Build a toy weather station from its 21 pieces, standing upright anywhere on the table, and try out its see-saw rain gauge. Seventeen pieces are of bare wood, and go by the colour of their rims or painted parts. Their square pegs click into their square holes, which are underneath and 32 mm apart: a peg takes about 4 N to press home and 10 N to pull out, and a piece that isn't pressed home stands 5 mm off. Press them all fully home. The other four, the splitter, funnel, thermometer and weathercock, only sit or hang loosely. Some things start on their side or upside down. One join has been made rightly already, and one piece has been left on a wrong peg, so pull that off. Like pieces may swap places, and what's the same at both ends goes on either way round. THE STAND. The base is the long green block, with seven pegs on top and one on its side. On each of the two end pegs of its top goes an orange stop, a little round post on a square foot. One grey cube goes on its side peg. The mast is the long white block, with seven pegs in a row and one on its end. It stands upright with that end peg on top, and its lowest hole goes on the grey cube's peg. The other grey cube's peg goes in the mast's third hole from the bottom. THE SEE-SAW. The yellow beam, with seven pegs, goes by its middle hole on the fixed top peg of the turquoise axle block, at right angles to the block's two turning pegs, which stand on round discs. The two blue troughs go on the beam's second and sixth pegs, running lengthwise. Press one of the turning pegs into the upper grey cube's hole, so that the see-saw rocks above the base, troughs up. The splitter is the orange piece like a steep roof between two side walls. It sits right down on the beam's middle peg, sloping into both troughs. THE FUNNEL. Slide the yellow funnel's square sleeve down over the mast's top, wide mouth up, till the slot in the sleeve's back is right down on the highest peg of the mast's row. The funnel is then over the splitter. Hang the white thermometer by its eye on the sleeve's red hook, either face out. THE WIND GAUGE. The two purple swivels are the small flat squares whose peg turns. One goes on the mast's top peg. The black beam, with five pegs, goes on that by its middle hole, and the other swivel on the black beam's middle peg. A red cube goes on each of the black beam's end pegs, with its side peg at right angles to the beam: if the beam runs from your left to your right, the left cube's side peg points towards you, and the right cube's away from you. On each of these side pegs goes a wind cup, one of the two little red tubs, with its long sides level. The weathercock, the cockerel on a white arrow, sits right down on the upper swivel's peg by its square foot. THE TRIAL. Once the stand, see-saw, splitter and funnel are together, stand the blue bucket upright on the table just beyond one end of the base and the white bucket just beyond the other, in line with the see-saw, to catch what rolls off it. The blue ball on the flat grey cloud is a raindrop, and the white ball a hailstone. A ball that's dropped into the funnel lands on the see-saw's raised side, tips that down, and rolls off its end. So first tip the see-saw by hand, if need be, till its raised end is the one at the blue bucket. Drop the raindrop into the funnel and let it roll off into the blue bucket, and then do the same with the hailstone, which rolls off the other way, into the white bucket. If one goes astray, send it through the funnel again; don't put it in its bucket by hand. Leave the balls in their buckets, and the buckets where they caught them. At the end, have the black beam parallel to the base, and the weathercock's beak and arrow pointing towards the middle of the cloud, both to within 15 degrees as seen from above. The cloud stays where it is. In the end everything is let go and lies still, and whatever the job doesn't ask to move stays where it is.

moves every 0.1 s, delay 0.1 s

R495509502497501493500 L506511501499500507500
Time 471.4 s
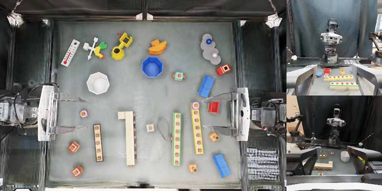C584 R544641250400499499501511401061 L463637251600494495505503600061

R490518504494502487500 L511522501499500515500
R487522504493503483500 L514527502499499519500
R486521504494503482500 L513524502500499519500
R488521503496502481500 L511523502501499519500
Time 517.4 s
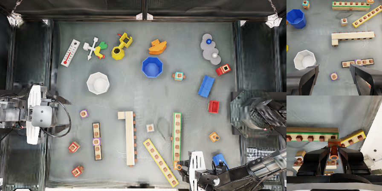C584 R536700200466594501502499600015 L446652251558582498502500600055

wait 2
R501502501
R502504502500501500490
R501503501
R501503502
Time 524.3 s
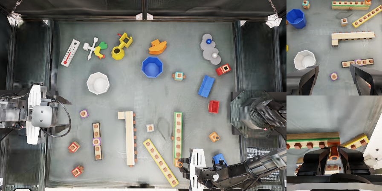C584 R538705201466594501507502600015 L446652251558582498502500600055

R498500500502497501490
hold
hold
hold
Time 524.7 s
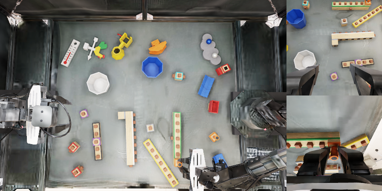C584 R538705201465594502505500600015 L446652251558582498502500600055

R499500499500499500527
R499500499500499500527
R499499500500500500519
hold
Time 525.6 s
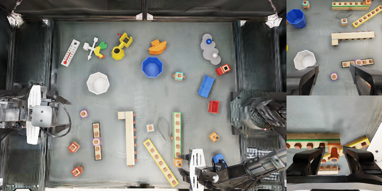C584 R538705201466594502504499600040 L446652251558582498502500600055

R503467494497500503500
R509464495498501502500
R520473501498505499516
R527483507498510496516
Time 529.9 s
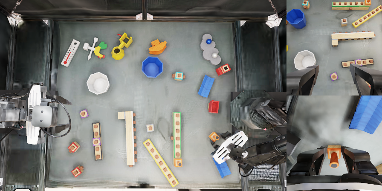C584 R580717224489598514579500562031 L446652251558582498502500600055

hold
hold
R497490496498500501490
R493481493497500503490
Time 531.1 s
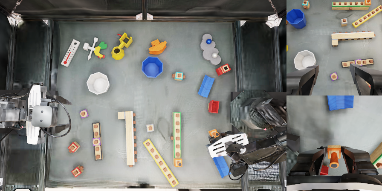C584 R576709228493599513597503526031 L446652251558582498502500600055

R484493504496534502490
R483493503496534502490
R481492502495534502490
R481492503496533502490
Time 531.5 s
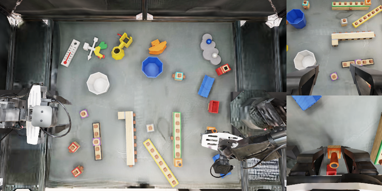C584 R572708231498599512598504483031 L446652251558582498502500600055

R481491503496533503490
R481491502496534503490
R480491502496534503490
R480491503496533502490
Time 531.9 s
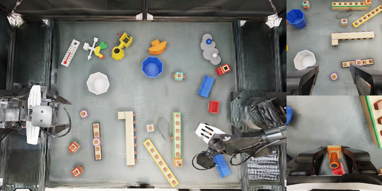C584 R567707233501600509582504443031 L446652251558582498502500600055

R480491503496533502490
R480491504497534502490
R479491503497534502490
R479491504497533502490
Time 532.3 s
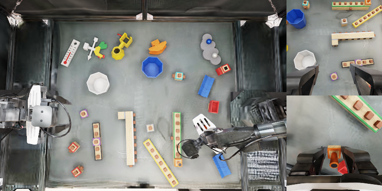C584 R562706236504600505551502414031 L446652251558582498502500600055

R479490504497533503490
R479490504497533503490
R479490504497534502490
R478490505497534502490
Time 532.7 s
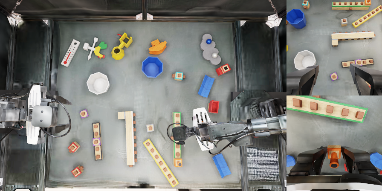C584 R557704238506600501510500401031 L446652251558582498502500600055

R478490505497533501490
R478490505497533502490
R479489505497533501490
R478489505497533501490
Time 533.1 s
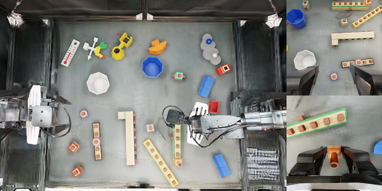C584 R552703241506600496467498405031 L446652251558582498502500600055

R478489505497533501490
R478489505498533501490
R479489506498533501490
R478489505497533501490
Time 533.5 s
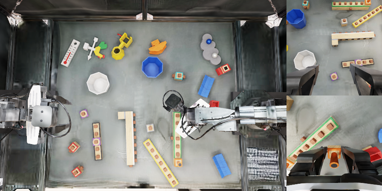C584 R548702244506599491431497428031 L446652251558582498502500600055

R478489506497533500490
R478488506497533500490
R480489506498530500490
R481489505498527501490
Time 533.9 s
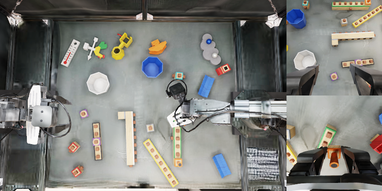C584 R543700246504599486407499463031 L446652251558582498502500600055

R482490504498523501490
R484492504498521501490
R487499505498516501490
R490506505499511502490
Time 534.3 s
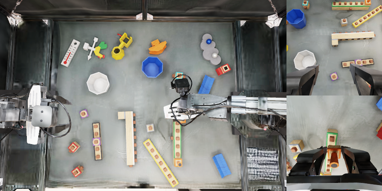C584 R540700248503598483401501489031 L446652251558582498502500600055

R493509504500506503490
R497510502500503502490
R498505500
R498500500
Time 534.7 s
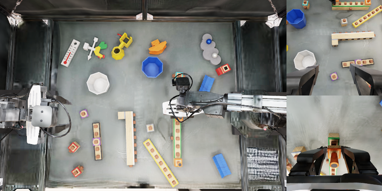C584 R538704250501598482400500499031 L446652251558582498502500600055

R498497499
R498496499
R497496499
R497496499
R497496499
R497497499
R497497499
R498496499
R498497500
R499498500
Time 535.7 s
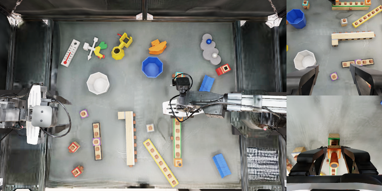C584 R538704250500598482400500500031 L446652251558582498502500600055

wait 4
R498501502500499501490
R498502504
R498503505499498501490
R499504505
R500505505
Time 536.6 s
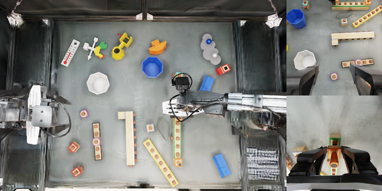C584 R537704250499598481400498499031 L446652251558582498502500600055

R501506503
R501506502
R501505501
R502505501
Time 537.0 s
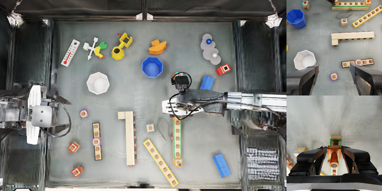C584 R537704251498598481400498498031 L446652251558582498502500600055

R501504501
R502504501
R502503501
R501502501
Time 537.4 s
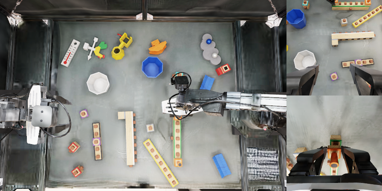C584 R537705251498598481400498498031 L446652251558582498502500600055

hold
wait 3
R503500500
R505501500
R505503501
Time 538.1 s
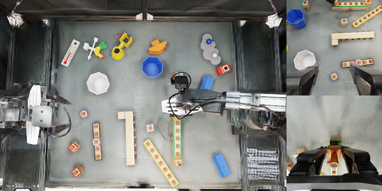C584 R537705251499598481400498498031 L446652251558582498502500600055

R504503501
R503504500
R503504499
R503505500
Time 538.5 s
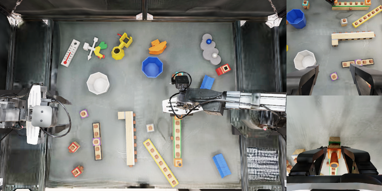C584 R538706251498598481400498498031 L446652251558582498502500600055

R504506500
R504505500
R503503499
R503503500
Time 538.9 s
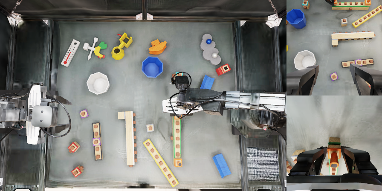C584 R538707251498598481400497498031 L446652251558582498502500600055

R504503500
R504503499
R504503500
R503502500
R503502499
R503501499
R503501499
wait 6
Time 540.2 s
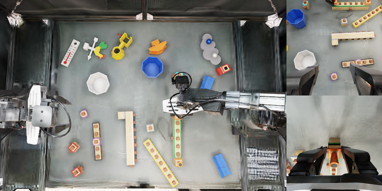C584 R538707251498598481400498498031 L446652251558582498502500600055

hold
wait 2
R503504503500499499490
R505509505501497497490
R507511506502497496490
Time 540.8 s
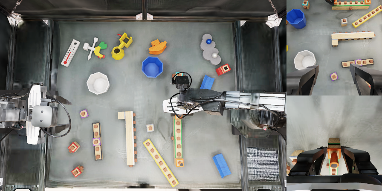C584 R539708251499598481400498497031 L446652251558582498502500600055

R507512507502497496490
R505509506502498497490
R505509506502498497490
R505509507502499498490
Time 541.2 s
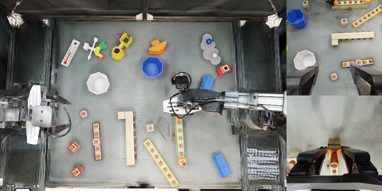C584 R539709252500598482400499495031 L446652251558582498502500600055

R506509506502499497490
R505509506502499497490
R500504502499501499490
R495499498497503501490
R496499498497503501490
R496500498
R496500499
R496500498
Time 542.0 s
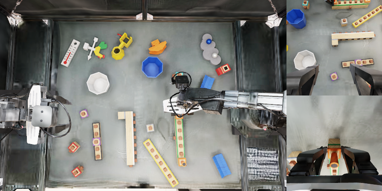C584 R539709252500598480400499496031 L446652251558582498502500600055

R496500499
R496500499
R496500499
R496500499
R496500499
R496500499
R496500499
R496500499
R496500499
R496500499500500501526
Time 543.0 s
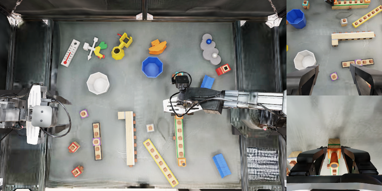C584 R539709252500598480400499497031 L446652251558582498502500600055

R496500499500500501526
R496498499500500501518
R495497500
R496498500
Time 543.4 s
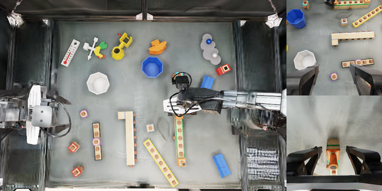C584 R540710252501598480400501497055 L446652251558582498502500600055

R496498500
R496498500
R496489501500500502500
R495482502
R496474503
R498470504
